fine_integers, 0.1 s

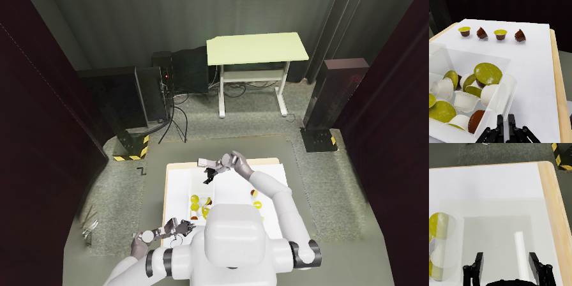R 518 92 123, 6 58 -81, 100 -9 0, 66. L 243 169 75, 25 -91 -34, -96 -27 0, 7. Camera -109 47 1405, 57 -2 -82, -5 -100 -2
51844,9209,12327,-19618,-17901,-6317,6604,24251,16917,7512,16898,-12797,11846,673

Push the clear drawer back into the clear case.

51522,9015,11843,-19685,-17900,-6148,6632,24251,16904,7527,16913,-12795,11843,0
